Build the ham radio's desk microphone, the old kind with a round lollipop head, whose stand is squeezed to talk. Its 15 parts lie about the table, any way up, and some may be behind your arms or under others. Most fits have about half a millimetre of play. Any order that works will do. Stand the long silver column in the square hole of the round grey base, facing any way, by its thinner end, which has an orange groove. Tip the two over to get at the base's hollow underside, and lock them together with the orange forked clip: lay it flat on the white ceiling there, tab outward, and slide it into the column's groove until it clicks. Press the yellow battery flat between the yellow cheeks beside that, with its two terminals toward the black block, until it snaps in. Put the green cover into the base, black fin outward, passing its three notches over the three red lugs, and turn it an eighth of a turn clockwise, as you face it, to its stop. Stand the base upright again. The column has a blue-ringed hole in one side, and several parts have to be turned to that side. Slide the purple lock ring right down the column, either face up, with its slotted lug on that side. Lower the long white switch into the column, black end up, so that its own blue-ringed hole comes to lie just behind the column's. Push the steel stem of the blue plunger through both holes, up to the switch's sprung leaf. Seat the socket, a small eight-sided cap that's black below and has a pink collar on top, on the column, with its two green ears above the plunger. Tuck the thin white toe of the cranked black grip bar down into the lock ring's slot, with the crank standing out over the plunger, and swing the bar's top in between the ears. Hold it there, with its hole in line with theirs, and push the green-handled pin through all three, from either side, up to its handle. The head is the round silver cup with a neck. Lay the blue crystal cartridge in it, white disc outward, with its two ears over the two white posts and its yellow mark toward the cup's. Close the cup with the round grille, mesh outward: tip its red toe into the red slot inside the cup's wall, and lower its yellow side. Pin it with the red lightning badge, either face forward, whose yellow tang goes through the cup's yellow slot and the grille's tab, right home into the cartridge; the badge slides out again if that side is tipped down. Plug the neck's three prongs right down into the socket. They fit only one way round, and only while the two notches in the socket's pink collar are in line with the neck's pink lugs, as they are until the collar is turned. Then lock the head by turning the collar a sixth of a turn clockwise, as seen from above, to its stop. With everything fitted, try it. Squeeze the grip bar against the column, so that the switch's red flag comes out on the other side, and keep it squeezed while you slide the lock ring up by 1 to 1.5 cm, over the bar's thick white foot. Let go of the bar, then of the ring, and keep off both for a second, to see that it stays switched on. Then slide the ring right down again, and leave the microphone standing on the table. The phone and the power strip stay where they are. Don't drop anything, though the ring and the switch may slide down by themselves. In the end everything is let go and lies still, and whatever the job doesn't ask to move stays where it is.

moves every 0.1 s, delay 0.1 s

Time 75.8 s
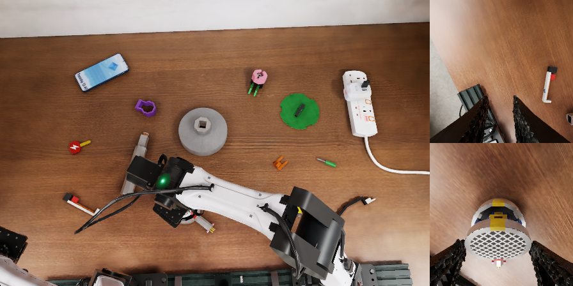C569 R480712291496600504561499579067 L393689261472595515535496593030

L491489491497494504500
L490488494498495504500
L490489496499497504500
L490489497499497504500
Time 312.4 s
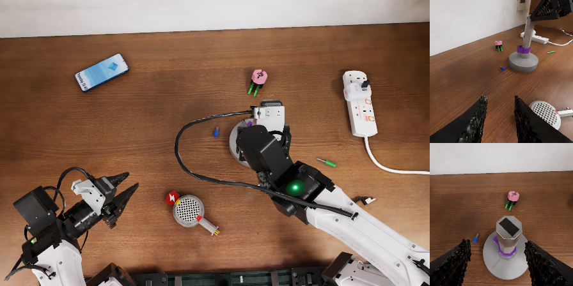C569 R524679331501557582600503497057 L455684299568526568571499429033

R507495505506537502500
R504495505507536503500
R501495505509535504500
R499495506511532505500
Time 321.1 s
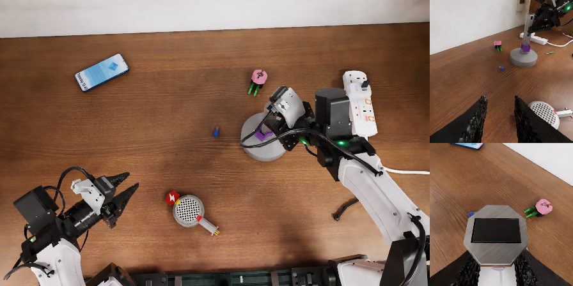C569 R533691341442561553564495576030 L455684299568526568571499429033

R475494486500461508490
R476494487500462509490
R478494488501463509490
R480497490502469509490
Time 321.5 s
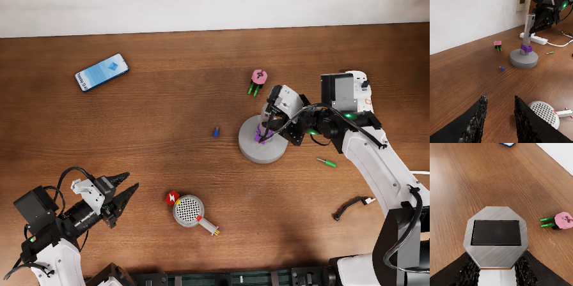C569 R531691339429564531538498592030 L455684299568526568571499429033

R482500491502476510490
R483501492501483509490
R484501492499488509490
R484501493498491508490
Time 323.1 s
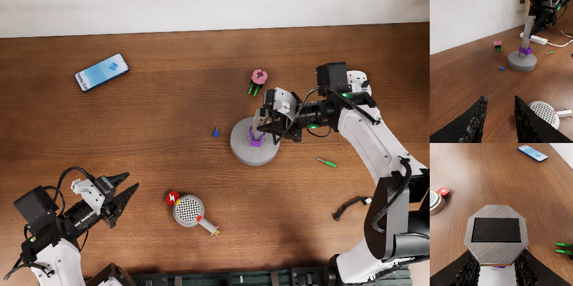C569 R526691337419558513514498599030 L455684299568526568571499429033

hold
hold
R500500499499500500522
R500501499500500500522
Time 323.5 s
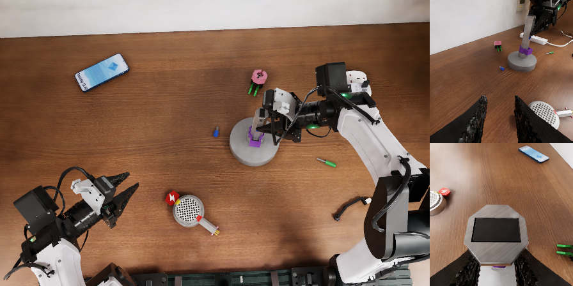C569 R526691337419557512513498599033 L455684299568526568571499429033

R508495500501501500514
R519487503503502499500
R529480502504502498500
R538473504506502498500
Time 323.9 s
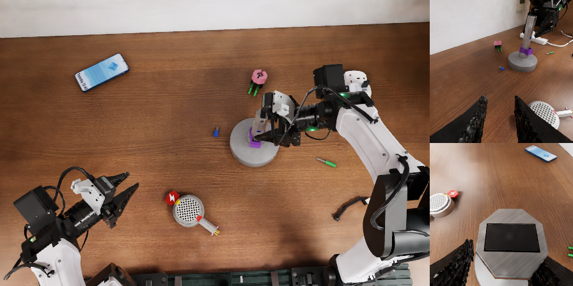C569 R526692333418557507511505599051 L455684299568526568571499429033

R529476508509501498500
R518481511512500499500
R510485510511500498500
R508487509509501498500
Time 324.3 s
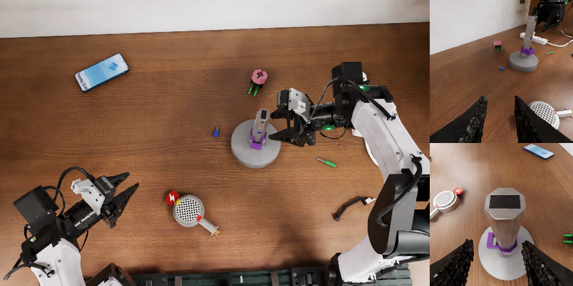C569 R533688333418557507512506599051 L455684299568526568571499429033

R507487509508501498500
R507487509507502498500
R507488508507502498500
R506491505505502498500
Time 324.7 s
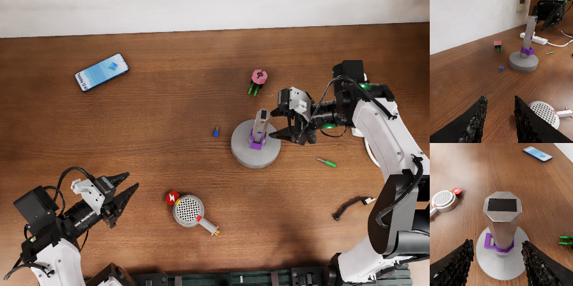C569 R533687334418556508512503599051 L455684299568526568571499429033

R504494503503501498500
R503498502
R502502501
R502502500
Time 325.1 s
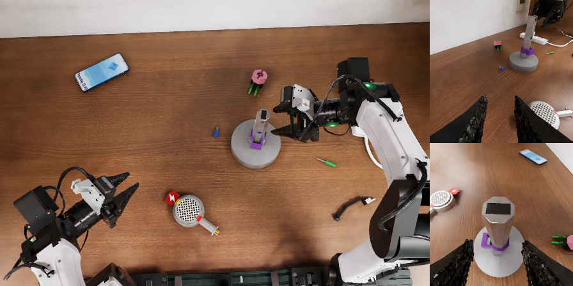C569 R534685335418557511512499599051 L455684299568526568571499429033

hold
hold
hold
hold
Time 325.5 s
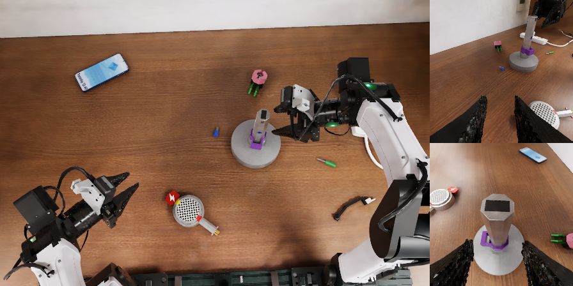C569 R535685335419558511513499599051 L455684299568526568571499429033

R510505509497504500500
R521510519495508499500
R528515525493510499500
R528523529489513499500
R526525531486516498500
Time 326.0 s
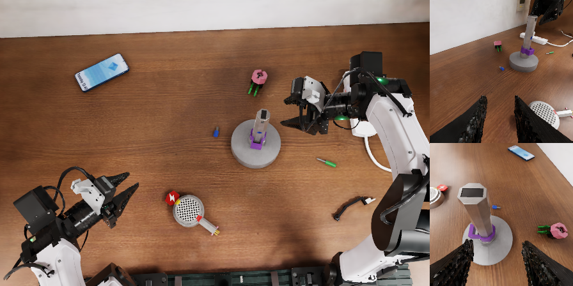C569 R542685341421558518520498598051 L455684299568526568571499429033

R519520524487514499500
R516518528488517498522
R514520531487519498522
R510524534484522498510
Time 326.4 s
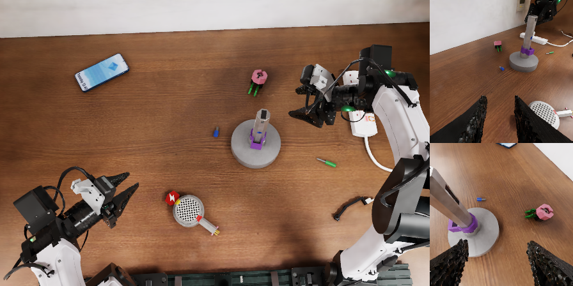C569 R548688350425562525534503594067 L455684299568526568571499429033

R506527533482523499500
R503528532481525499500
R502527532481526499500
R497527531482526499500
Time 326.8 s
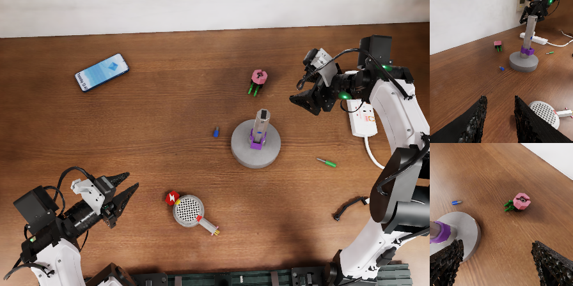C569 R552692361434567535555510583072 L455684299568526568571499429033

R496528531482526499500
R492529530482526498500
R490530530483527498500
R485530529484527498500
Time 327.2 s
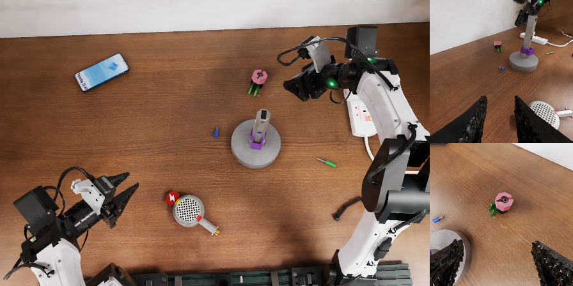C569 R550696372446573541574518564072 L455684299568526568571499429033

R481530527484528498500
R476529521485525498500
R475527516488521498500
R478525511490518499500
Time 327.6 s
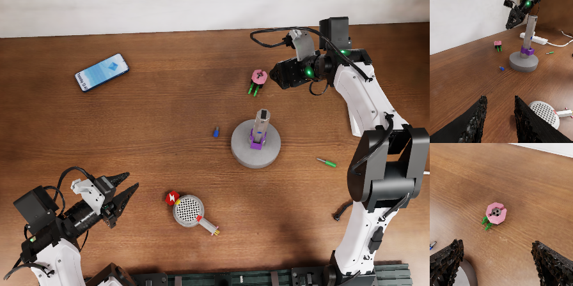C569 R543699379456579543586522547072 L455684299568526568571499429033

R482523509491515499500
R485522508492513499500
R491520506494509499500
R493523503494506499500
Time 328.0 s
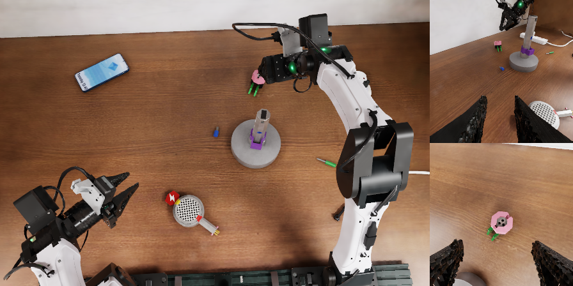C569 R538701381462581545591524535072 L455684299568526568571499429033

R495525503495504499500
R493527504495503499500
R492527504496502499500
R491525505497502499500
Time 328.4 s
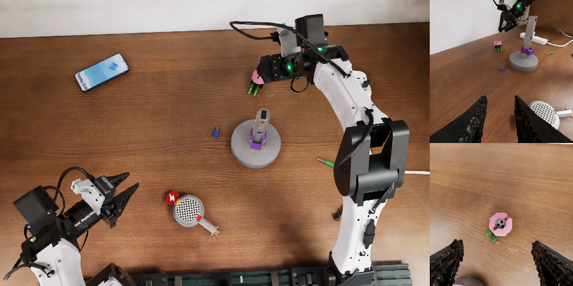C569 R537703382464582544592524531072 L455684299568526568571499429033

R491524506497502499500
R492522504497502499500
R493520503497501499500
R494518502497501499500
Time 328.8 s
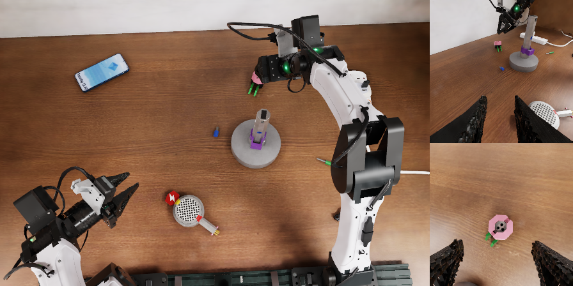C569 R536705383464582544592524530072 L455684299568526568571499429033

R494517502
R494518501497501499500
R495519500497501499500
R496517499497501499500
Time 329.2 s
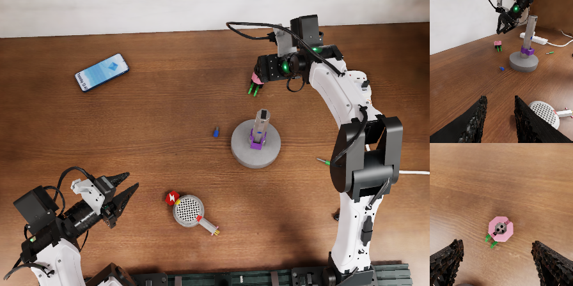C569 R536706384465583544592524530072 L455684299568526568571499429033

R498510500
R500504500
hold
hold
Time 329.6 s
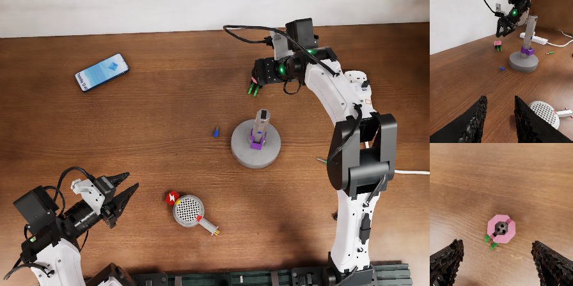C569 R535709383465584542593524529072 L455684299568526568571499429033

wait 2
R496507504
R493513508501501500500
R491519509
R492521507
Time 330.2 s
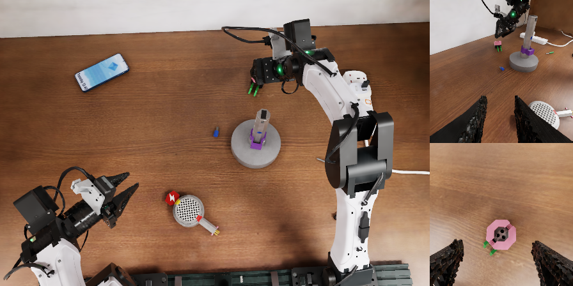C569 R533712385465583543593524529072 L455684299568526568571499429033

R497518503
R500515500499501499500
R502513496
R502516492497501499500
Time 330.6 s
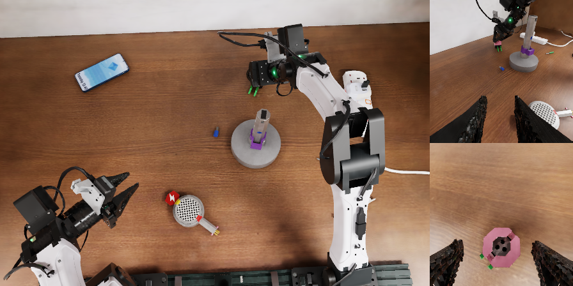C569 R532717387466583545593523529072 L455684299568526568571499429033

R502519489495500499500
R502518490495500499500
R501513494497500500500
R501509497499500500500
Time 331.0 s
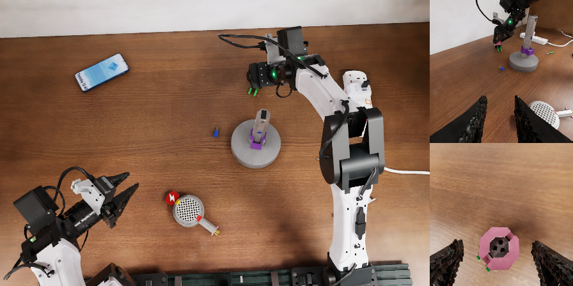C569 R532719387466583544593523528072 L455684299568526568571499429033

R500507499
R500508498
R501508497
R500505497
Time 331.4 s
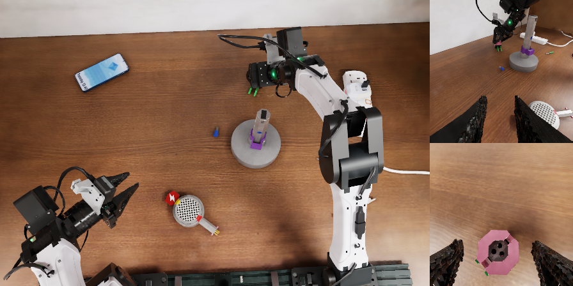C569 R532719387466583545593523528072 L455684299568526568571499429033

R500502498
R500501498
R500501498
R500501498
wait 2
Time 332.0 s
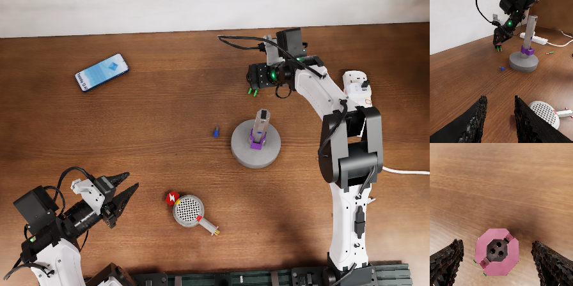C569 R532720387466583544593523528072 L455684299568526568571499429033

R500500500501500500460
R500500500501500500460
R500500500501500500475
R500500500501500500487
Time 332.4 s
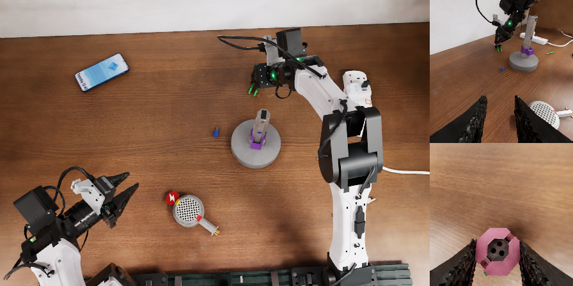C569 R532720387466583544593523528040 L455684299568526568571499429033

R500500500500500500487
R500501499500500500487
hold
hold
R500501498
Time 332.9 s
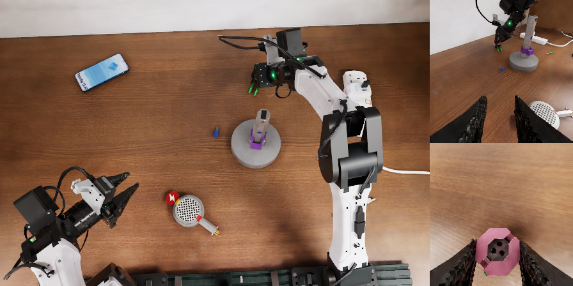C569 R532720387467583544593523528040 L455684299568526568571499429033

hold
hold
R500501498
R501501498
R501501498
R500501498
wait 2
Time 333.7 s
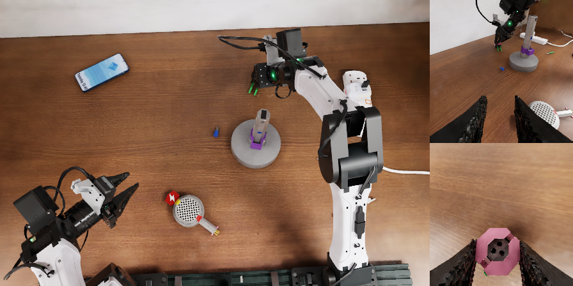C569 R532720387466583545593523528040 L455684299568526568571499429033

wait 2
R500486500501500500490
R499471501502499500490
R499459503504499501490
R497444505507499501490
R494430507511498501490
R492417508514497501490
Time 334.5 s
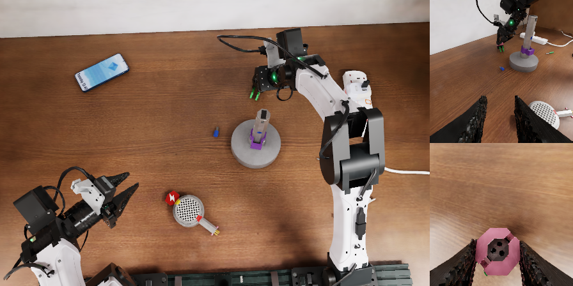C569 R533719383468586539594523526040 L455684299568526568571499429033

R493425513515497502490
R496438514514498502490
R497446502510497500490
R496446489508496499490
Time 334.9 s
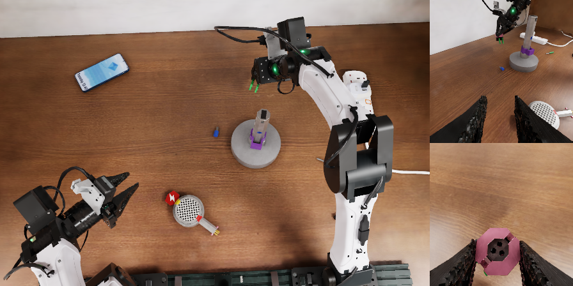C569 R531707382466584542593522530040 L455684299568526568571499429033

R495445490509496500490
R495438490511496500490
R496440488510495500490
R496444486509495499490
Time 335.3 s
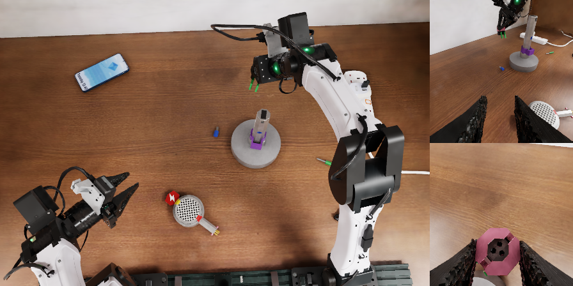C569 R529696377466583544592520534040 L455684299568526568571499429033

R496445485510495499490 L514498506501503500500
R496445483511495499490 L527495512502506501500
R497446481511495499490 L540497510496507496500
R498455487510496499490 L531505505488503492500
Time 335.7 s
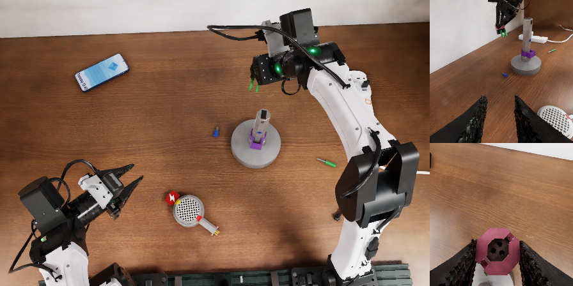C569 R528685371464582545590518539040 L460680303572523566564515425033

R499457485510496499490 L527508510486501492540
R500459480509495499490 L528506516489501495540
R499456475509495499490 L532505520489503496534
R499458482510496500490 L522507516488500496516
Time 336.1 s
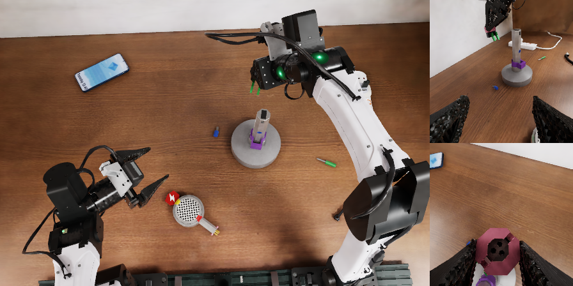C569 R527677364464580547589514544040 L472678308578522558558511419076

R499458480511495500490 L523505518491500498508
R500463474510495499490 L528497522496502499500
R500462469510494499490 L534496524497504499500
R500466479509495499490 L522498519497501500500
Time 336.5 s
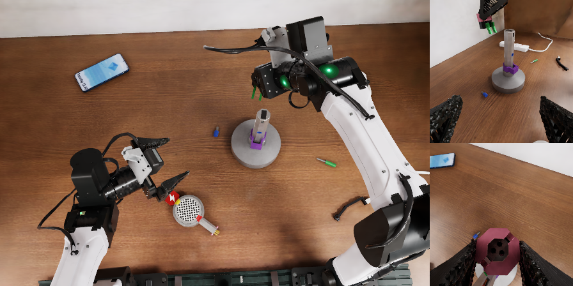C569 R526669354461578550586511550040 L483680313583523550551503414088

R502469477510495499490 L522498519497501500500
R503477472510495499490 L528496521499502500500
R503478464511494499490 L535495524499505500500
R501474478511495500490 L523497518
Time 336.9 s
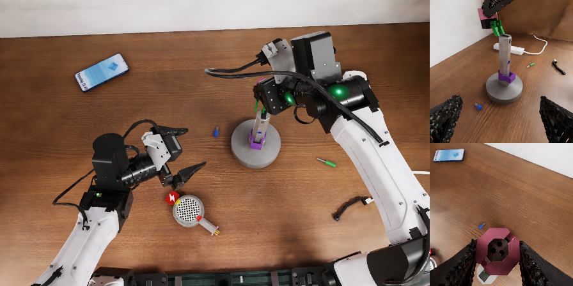C569 R527666345460576551584508554040 L492680318586524545546502411088

R502481485511496500490 L524496519499502500500
R502493488509497500490 L529494520500504500500
R502501485507497499490 L534495522500505500500
R501494490507497500490 L525496517
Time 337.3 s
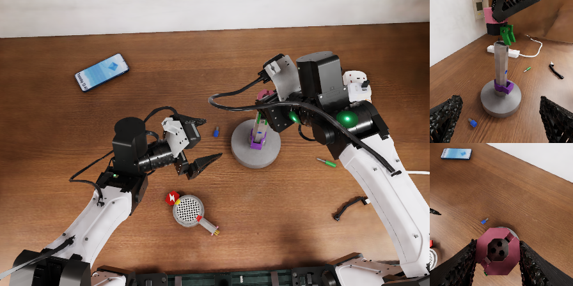C569 R527666338459574553581504558040 L501679323589525538539500408088

R500488497507498501490 L521497515500502500500
R500487502507499501490 L519497514500502501500
R500488503506500501490 L519497514500502501500
R500488503506500501490 L516498511500502501500
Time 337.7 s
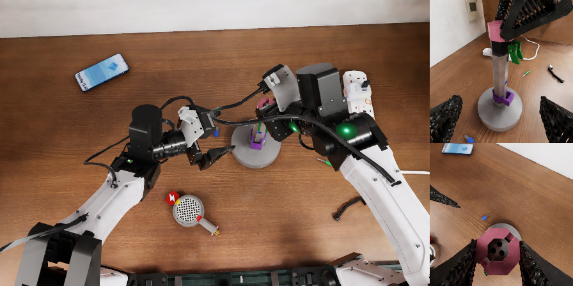C569 R528669336458573554580502559040 L508679327591525534535500406088

R500486504506500502490 L513500510
R500485504506500502490 L511501508500501501500
R500485503506500502490 L511501508
R500486503506500501490 L511500507500501500500
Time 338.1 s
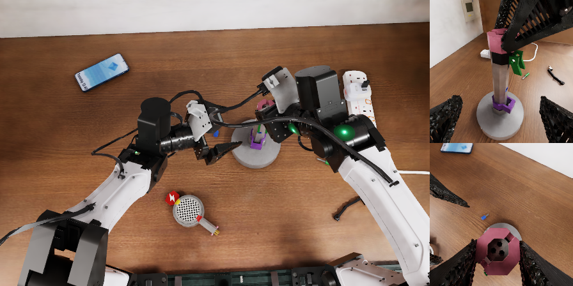C569 R528670336458573554580502559040 L512679329592525531532500405088

R500486503505500501490 L511500507
R500487504505500501490 L510499507
R500487504505500501490 L507498506
R500487503505500501490 L505498506
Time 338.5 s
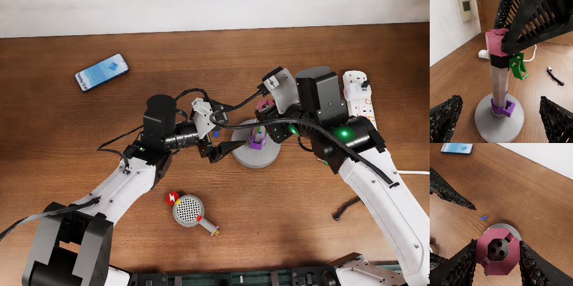C569 R528670336458572555580502559040 L514679330592525529530499405088

R500487503504499501490 L503498505
R500487503504500501490 L503498505
R499487503504500501490 L503498505
R500487503504500501490 L503498505
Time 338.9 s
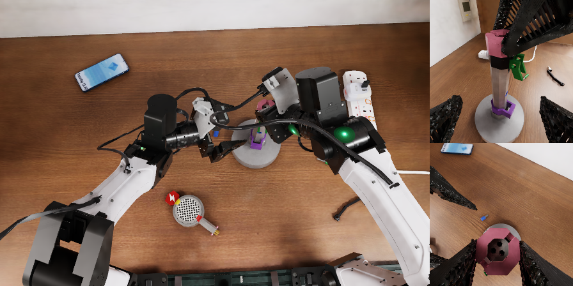C569 R528670336458572555580501560040 L514679330592525529531499405088

R499488503504500501490 L503499504
R499490503503500501490 L502500502
R499492503
R499493502
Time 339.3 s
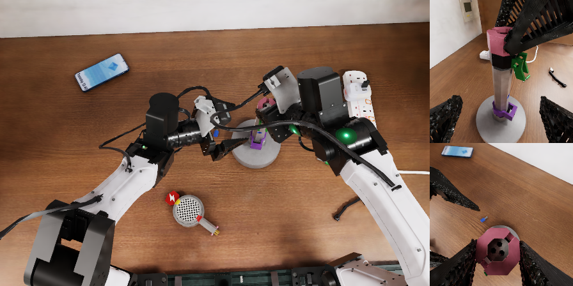C569 R528668336458571557580500560040 L515679331592525530532499405088

R500495502
R500498501
hold
hold
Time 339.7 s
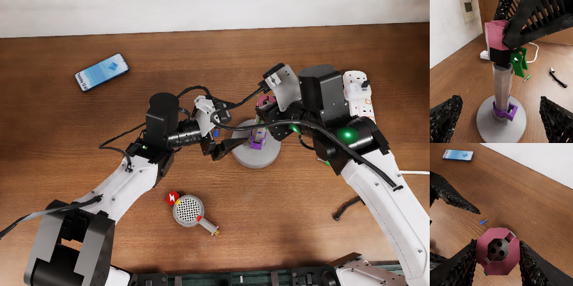C569 R528667337457570558580500560040 L515679331592525531532500405088

hold
R500504500
R500507499499501500490
R500510499
R501514498497501499490
R501516497496501499490
R501516496496501499490
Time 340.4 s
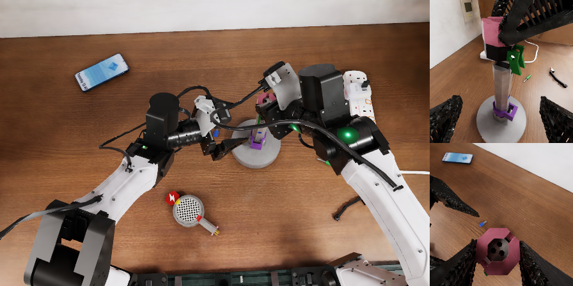C569 R527666337457569559581499559040 L515679331592525531532500405088

R501516496496501499490
R500516496496501499490
R500516496496501499490
R500516496496501499490
R501513496496501500490
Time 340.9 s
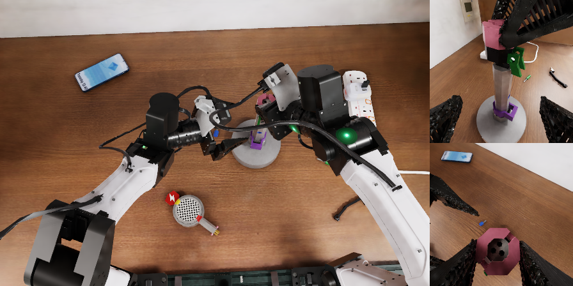C569 R527667337458569559581499559040 L515679331592525531532500405088

R501508498
R500504499
R500502500
hold
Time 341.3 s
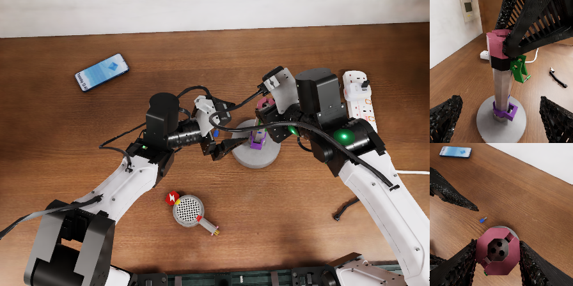C569 R528669336459571557581500558040 L515679331592525531532500405088

hold
R500502500
R501502499
R501503500
R500502500499500499490
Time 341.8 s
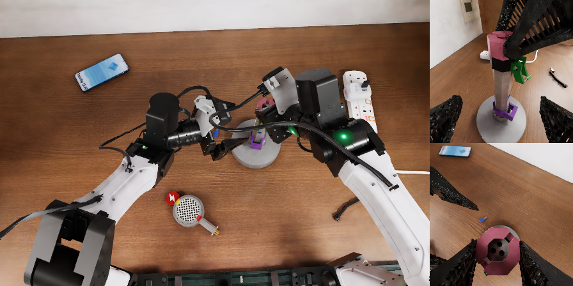C569 R528670336459571557581500558040 L515679331592525531532500405088

R500502501
R500503501
R500504501
R499505501498500499490
R499506501
R499507502
R499508502
R499508502497499499490
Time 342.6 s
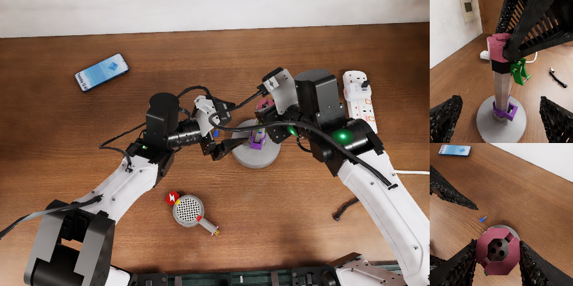C569 R528671336459572557581501558040 L515679331592525531532500405088

R499506501
R499505501
R500502501
hold
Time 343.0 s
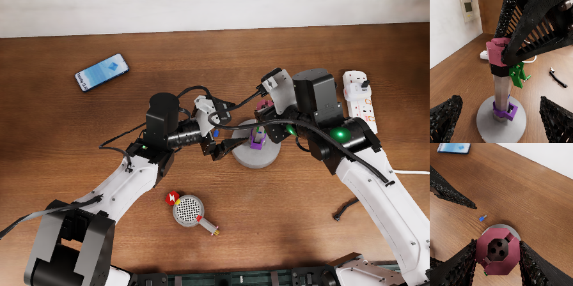C569 R528672337459572556581501558040 L515679331592525531532500405088

hold
hold
hold
R500497501
R499496501
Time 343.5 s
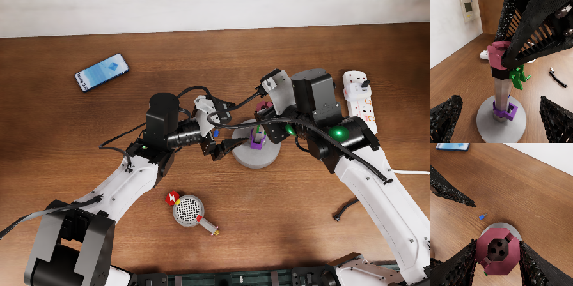C569 R528673336460574554581501558040 L515679331592525531532500405088

R499496501
R499496501
R499496501
R499497501
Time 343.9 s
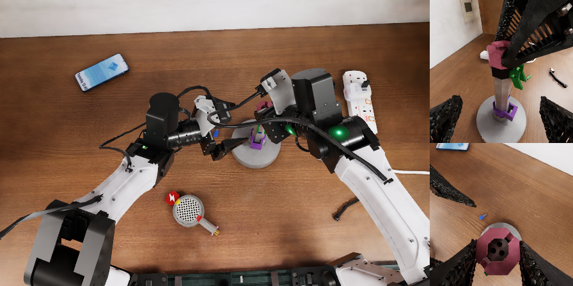C569 R528673337460574555581501558040 L515679331592525531532500405088

hold
hold
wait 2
R500501500502500500490
R500503499503500501490
